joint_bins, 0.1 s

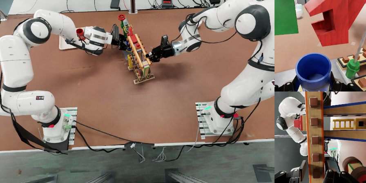R joints 10 22 16 -137 94 98 -67, 320 -76 211, -29 96 0, -3 -1 -100, 41. L joints 4 57 -41 -98 -70 157 137, 573 34 45, 5 -87 -49, -100 -5 -2, 60. Camera -257 11 1030, 39 -1 -92, -5 -100 -1

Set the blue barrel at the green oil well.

128 128 128 128 128 128 128 115 128 128 128 128 129 127 127 72
